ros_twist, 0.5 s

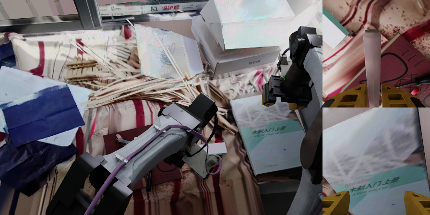R 394 -329 101, -1 1 -100, -23 -97 0, 54. L 279 -27 79, 12 -3 -99, -76 65 -11, 11. Camera -4 42 864, 48 -4 -88, -8 -100 0

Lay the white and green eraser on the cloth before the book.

right_twist: {linear: {x: -0.001, y: 0.000, z: 0.000}, angular: {x: 0.00, y: 0.00, z: 0.00}}
right_gripper: {position: 0.055}
left_twist: {linear: {x: -0.021, y: -0.133, z: -0.007}, angular: {x: 0.10, y: -0.03, z: -0.68}}
left_gripper: {position: 0.000}
